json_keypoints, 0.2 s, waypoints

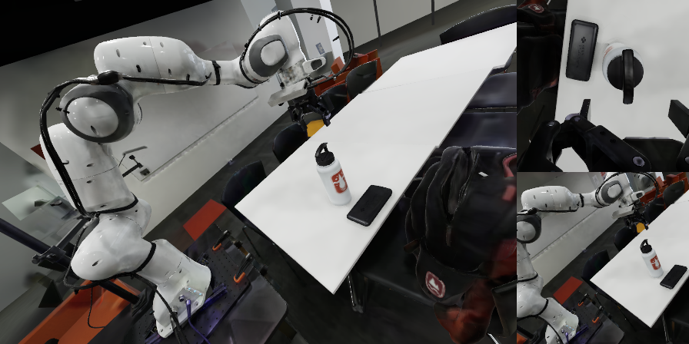R 660 -192 362, 0 -2 -100, -12 99 -2, 83. Camera 198 -602 615, 36 82 -44, 68 -56 -48
{"arm": {"points": [659.7, -189.4, 481.7, 665.8, -243.6, 363.0, 653.7, -141.2, 360.4]}}

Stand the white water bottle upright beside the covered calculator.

{"arm": {"points": [654.2, -186.7, 495.5, 660.9, -237.6, 375.4, 647.9, -135.4, 375.5]}}
